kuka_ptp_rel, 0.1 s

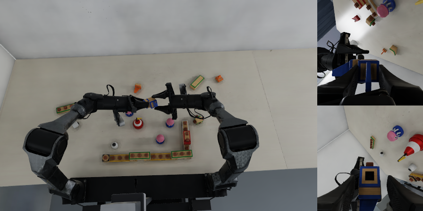R joints 7 101 -52 88 63 -4, 331 -62 194, 19 91 -37, -65 -17 -74, 51. L joints -20 106 -60 -89 57 -98, 325 -8 195, 11 -92 -38, 67 35 -65, 31. Camera -40 -48 1013, 40 -3 -92, -5 -100 1

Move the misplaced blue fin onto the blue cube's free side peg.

R: PTP_REL {A1 0.28, A2 0.19, A3 -0.09, A4 0.27, A5 -0.20, A6 -0.14}
R: GRIP(51.9)
L: GRIP(0.0)
